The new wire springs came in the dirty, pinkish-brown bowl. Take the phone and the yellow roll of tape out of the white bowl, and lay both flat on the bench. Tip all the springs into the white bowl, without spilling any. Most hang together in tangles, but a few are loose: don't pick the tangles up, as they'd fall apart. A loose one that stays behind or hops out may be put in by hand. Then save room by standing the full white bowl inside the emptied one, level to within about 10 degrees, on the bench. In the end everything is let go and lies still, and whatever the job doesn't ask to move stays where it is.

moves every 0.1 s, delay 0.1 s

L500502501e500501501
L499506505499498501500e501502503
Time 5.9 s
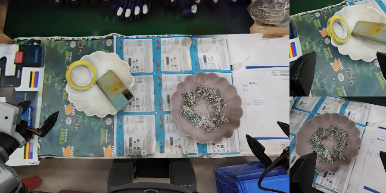C578 R571627259467558574593505537080e572621193 L432631274529560575594497466080e429627209

L497512511498496503500e502504507
L496518517497495505500e503506511
L495525521496493508500e505508514
L496528524496493510500e506509516
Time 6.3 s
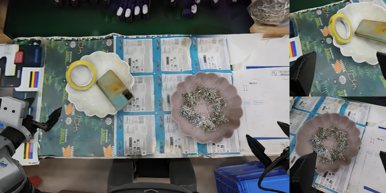C578 R571627259467558574593505537080e572621193 L432636278524562574595499470080e430629212

L499529526496493513500e507509518
L501528527496494516500e507508520
L504525528497495518500e508507521
L506522527498496519500e509507521
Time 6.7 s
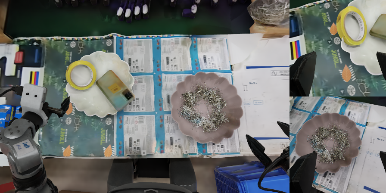C578 R571627259467558574593505537080e572621193 L432646287509568573597512477080e433632218

L508516526500498520500e509506520
L509510524501499521500e509505519
L509504522503500520500e508503518
L509500520504500517500e507502515
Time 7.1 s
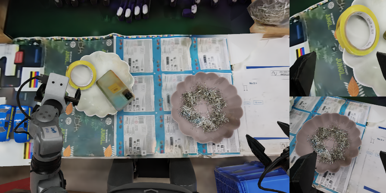C578 R571627259467558574593505537080e572621193 L436652295492568573592534479080e436634225

L508497515504501514500e506502512
L506495511504501509500e504501509
L502494507503500506500e502500505
L501493505503500503500
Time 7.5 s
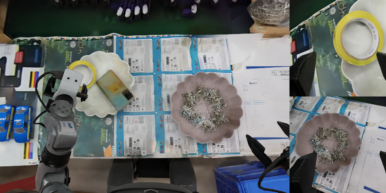C578 R571627259467558574593505537080e572621193 L438653299483565574586547479080e438635228

L501494505
L500494504
L500494504
L501495503
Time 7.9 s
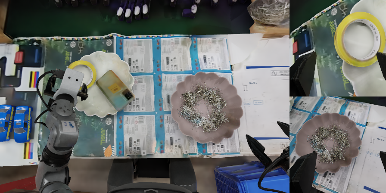C578 R571627259467558574593505537080e572621193 L438653299482564575585548480080e438635228

L501496502
L500497501
L501497501
hold
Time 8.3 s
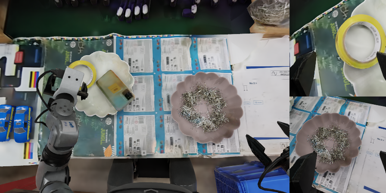C578 R571627259467558574593505537080e572621193 L439652300482563576585549480080e439634229

hold
hold
hold
L496505505499502499460
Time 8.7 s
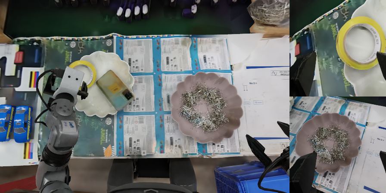C578 R571627259467558574593505537080e572621193 L439652300482562576585549480080e438634229

L492509511499505499460
L492513515499504499464
L494514515500502499484
L496513514500501499494
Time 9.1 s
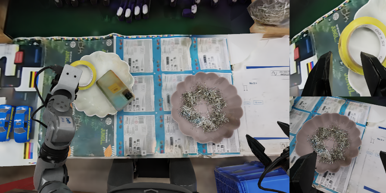C578 R571627259467558574593505537080e572621193 L437654304484563576584549477034e438634229

L497512514
L497510512
L498509511
L498506507500500499469
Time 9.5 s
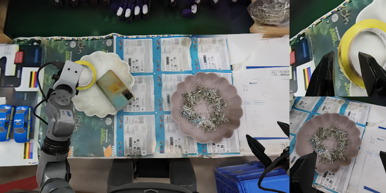C578 R571627259467558574593505537080e572621193 L436658308485563576584549476031e439634231

L499503503500500499469
L498501500499499500482
L498501499499499500483
L498501500499499500483
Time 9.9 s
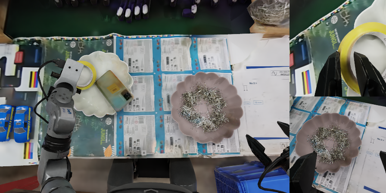C578 R571627259467558574593505537080e572621193 L436659310486563577584548476019e439634232

L498495498
L498490497500500499490
L498481491501500496490
L499474487502501494490
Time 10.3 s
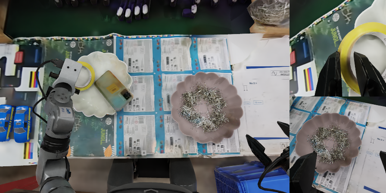C578 R571627259467558574593505537080e572621193 L435657309485563576584548476019e438633231

L497468475503501489490
L496465466504502486490
L498474476504501489490
L501483491504501495490
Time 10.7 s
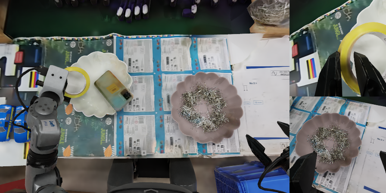C578 R571627259467558574593505537080e572621193 L433649300493564577589539477019e434631226

L502493500
L501497500
hold
hold
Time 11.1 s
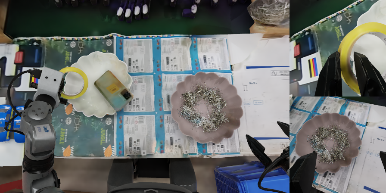C578 R571627259467558574593505537080e572621193 L433646299494562578590537477019e433631224

hold
hold
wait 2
L498499494496505498490
L495499488492509497490
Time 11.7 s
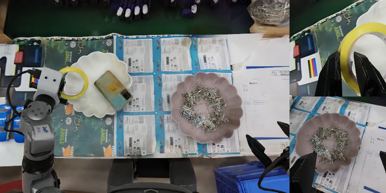C578 R571627259467558574593505537080e572621193 L433645298496562578590536476019e432630224

L493500483489512495490
L493501481488514493490
L493502481488515493490
L493502481489515493490
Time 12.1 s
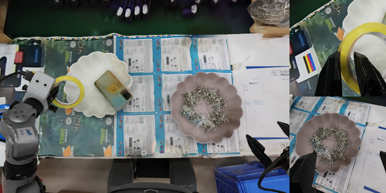C578 R571627259467558574593505537080e572621193 L430645292510572568586528458019e427623220

L493504481489514493490
L493505481489514493490
L493508481488514493490
L493511481488515493490
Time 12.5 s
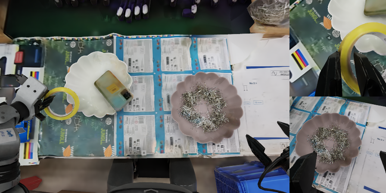C578 R571627259467558574593505537080e572621193 L428647285526580554578516439019e423617217

L494516481487515494490
L495520479487515494490
L496525480487514494490
L495529480487514494490
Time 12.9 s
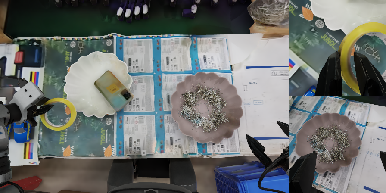C578 R571627259467558574593505537080e572621193 L427652279540584535565501424018e422614218

L497535482488513495490
L498542481488512496490e504506517
L498534485490509498490e503503514
L497528488493505499490
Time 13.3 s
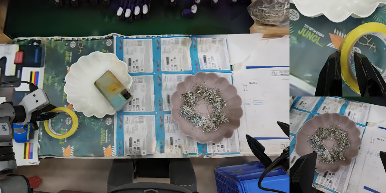C578 R571627259467558574593505537080e572621193 L426664274549586517551488415018e424616223

L499524492495503498490
L500520494496502498490
L497514495
L497508495498499501517
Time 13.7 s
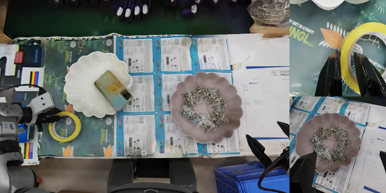C578 R571627259467558574593505537080e572621193 L427671272552585510545483413018e426618227

L498504497499499500517
L498502499499499500513
L498501500
L498502499
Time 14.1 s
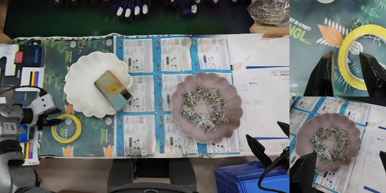C578 R571627259467558574593505537080e572621193 L427672271551585509545482413033e426619228

L499502498
L499501498
L500493500
L499486500
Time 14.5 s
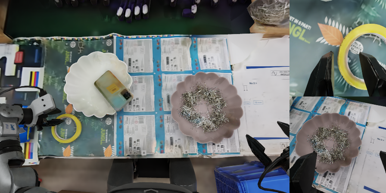C578 R571627259467558574593505537080e572621193 L426673271551585509546481413033e426618228

L501483502501500500540e493484495
L502483505502499500540e493483496
L506483508502500501532
L509483512503500501513
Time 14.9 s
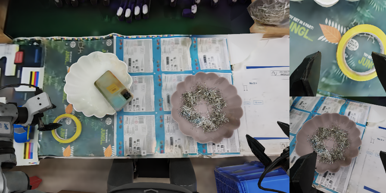C578 R571627259467558574593505537080e572621193 L426667271550586508546482413071e424614227

L509476520504500503505
L511471527506500505500
L513467533507500507500
L513469533507501509500
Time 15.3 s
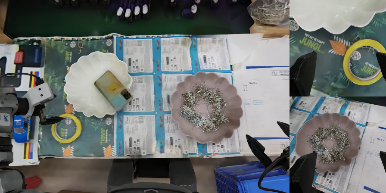C578 R571627259467558574593505537080e572621193 L430659279547587512545489411079e423610228

L512469535507501510500
L511470535507500510500e505487522
L507482522504499506500e503490515
L501495507500499503500
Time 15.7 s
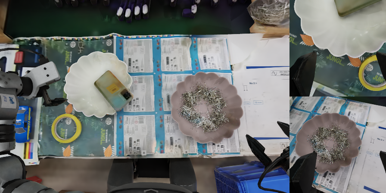C578 R571627259467558574593505537080e572621193 L436647291538590521544502410079e425607235

L498502500
L499498502
L500497502
L500496503
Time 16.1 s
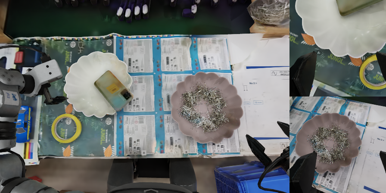C578 R571627259467558574593505537080e572621193 L436648291536591519544501410079e425606236

L500496503
L499497502
hold
hold
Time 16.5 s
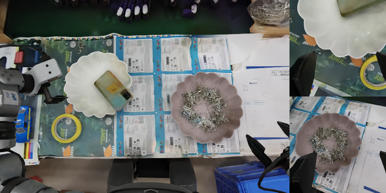C578 R571627259467558574593505537080e572621193 L436647292536591520544502410079e425606236

hold
hold
L503502501501504503500e501501501
L512508505503515511500e502502504
L526514509507531520500e504503509
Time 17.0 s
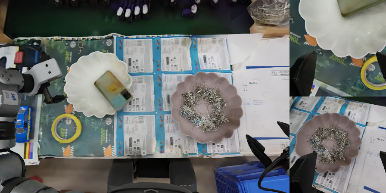C578 R571627259467558574593505537080e572621193 L436647292535591521542504409079e425606236

L542518511511547527500e507505513
L556519509515557529500e508505515
L566518503517563527500e509504516
L569516495516562523500e509503515
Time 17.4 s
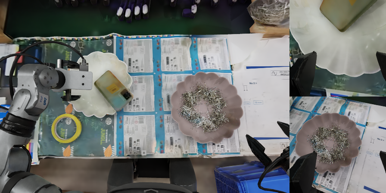C578 R571627259467558574593505537080e572621193 L451652296519596522486525404079e427607240

L561513488513553517500e508503513
L543509488509537511500e506502509
L522505492504519505500e503501504
L510502496501508502500
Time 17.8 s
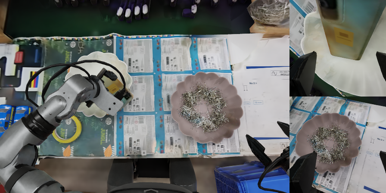C578 R571627259467558574593505537080e572621193 L469656292516595527433530432079e430608244

L505501499500503500500
L505500500
L504500500
L504500500
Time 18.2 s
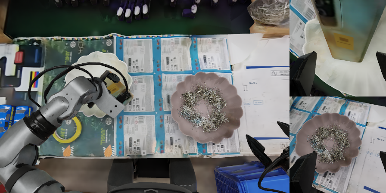C578 R571627259467558574593505537080e572621193 L470656292516595526430530435079e430608244

L502500500
hold
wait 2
L499506503499500502500
L498511505497500503500
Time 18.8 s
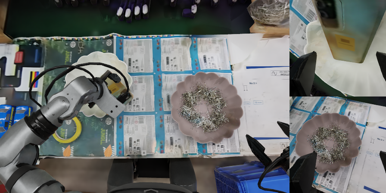C578 R571627259467558574593505537080e572621193 L471656292516595526430530436079e431608245

L496514505497499503500
L494514503498498502500
L496513501
L498513501
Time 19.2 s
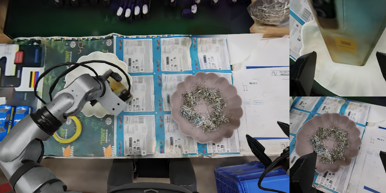C578 R571627259467558574593505537080e572621193 L470660293514596525429527435079e432610246

L500511502
L502509504
L503509503
L504510501
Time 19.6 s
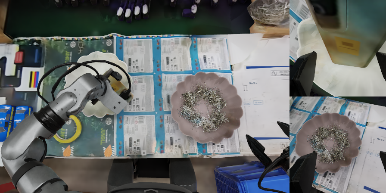C578 R571627259467558574593505537080e572621193 L470662295513596526430528434079e434611247

L503514498496501502500
L502517496493500504500
L501517493488500508500
L500518490484499510500
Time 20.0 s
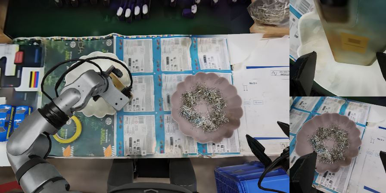C578 R571627259467558574593505537080e572621193 L470663298509596526429524433079e436611250

L500516489485499509460
L500514488488499506460
L503511490492500501460
L504509490494501500460
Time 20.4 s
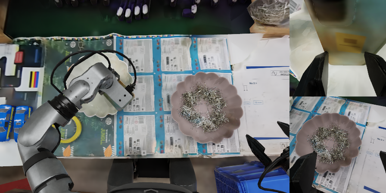C578 R571627259467558574593505537080e572621193 L469665298497599515429509430041e441612254

L504503491496502499466
L503497492497503498483
L500487496501507495500
L494479501505509493500
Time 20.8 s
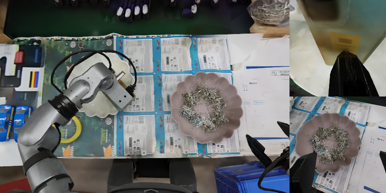C578 R571627259467558574593505537080e572621193 L469665296498599513427507432000e440611253

L490474507509512491500
L490473510511515490500
L489475511512516489500
L487477511512515489500
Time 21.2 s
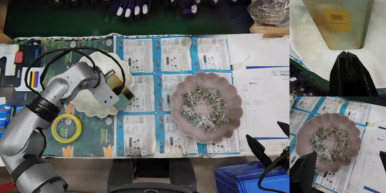C578 R571627259467558574593505537080e572621193 L464657299509597523420520444000e434606250

L486480511512515489500
L484480512513514490500
L482482511512514490500
L481482511512514490500
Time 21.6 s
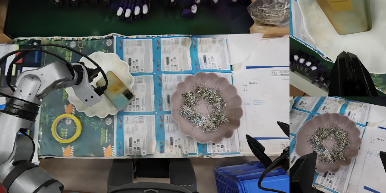C578 R571627259467558574593505537080e572621193 L460650303527591533415538464000e431603247

L480484510512514490500
L479486509511514490500
L485493503506508494500
L488500498
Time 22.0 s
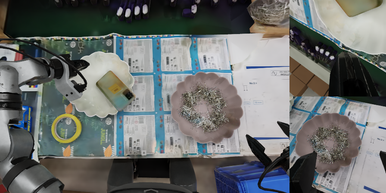C578 R571627259467558574593505537080e572621193 L454644308544580540416553486000e433600249

L495502497
hold
hold
hold
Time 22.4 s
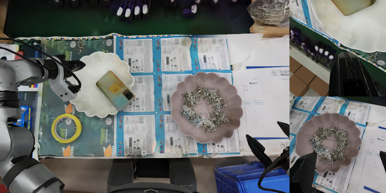C578 R571627259467558574593505537080e572621193 L452644307545580539416553487000e433599250

hold
hold
hold
hold
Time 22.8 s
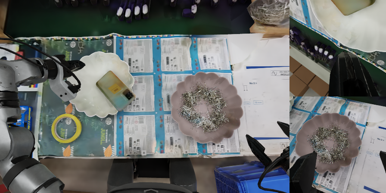C578 R571627259467558574593505537080e572621193 L452644307545580539417553487000e433599250

L505501497498497501540
L509504494495493502540
L517506490493489502540
L522504490492486502540
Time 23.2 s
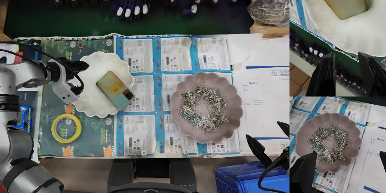C578 R571627259467558574593505537080e572621193 L453647305540584538416550479037e432601248

L524504489491484502536
L524505489491483502521
L522508487490483503506
L520510486490483503500
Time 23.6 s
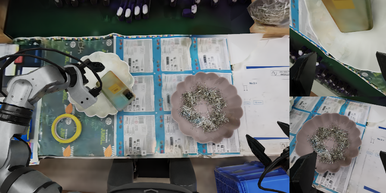C578 R571627259467558574593505537080e572621193 L460649301530589535419543459079e429604244

L518511487490484503500
L516510488491486503500
L512508490493488503500
L506505493496492502500
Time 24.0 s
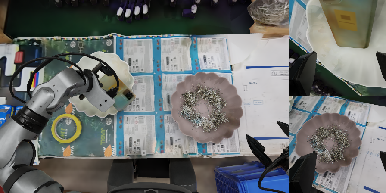C578 R571627259467558574593505537080e572621193 L466653296520594529427534441079e430606244

L505505495497494502500
L505505495497494502500
L505505495497494502500
L503504496498495502500
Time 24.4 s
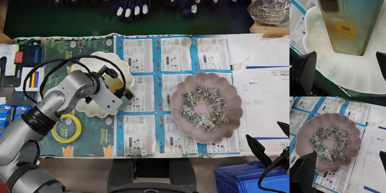C578 R571627259467558574593505537080e572621193 L469655294516595526431530434079e431608245

L504504496498496502500
L504504496497496502500
L503504496498495502500
L501502498499497502500
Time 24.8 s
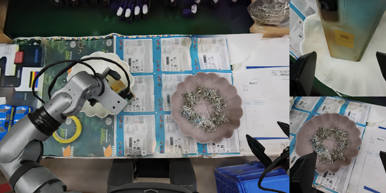C578 R571627259467558574593505537080e572621193 L471656292514596522434526429079e432609246

hold
hold
L499499502
L499499502
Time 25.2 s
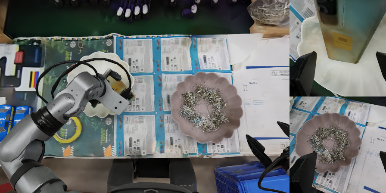C578 R571627259467558574593505537080e572621193 L471657292513597521436524428079e433610247

L500499502
L500499501
hold
hold
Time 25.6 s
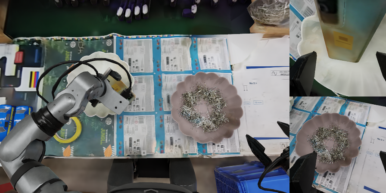C578 R571627259467558574593505537080e572621193 L471657292512597522435525428079e433610247

hold
hold
L497504502500498501500
L495509504500497501500
L496513504
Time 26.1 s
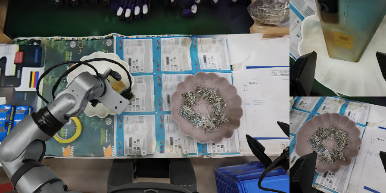C578 R571627259467558574593505537080e572621193 L471657292512597523436525427079e433610247

L498515503
L500514502
L500514501
L501510502
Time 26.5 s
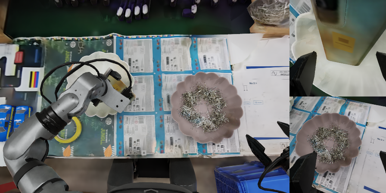C578 R571627259467558574593505537080e572621193 L470661293511597523437525426079e434612247

L502507504
L503505505
L504503506
L503504505
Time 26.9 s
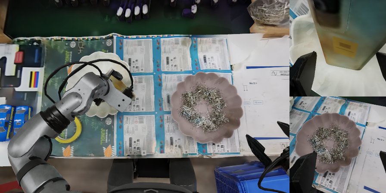C578 R571627259467558574593505537080e572621193 L471664294511597522438524426079e435613248

L502506504499501501500
L501505502
L501505502498502503500
L500505501496503505500
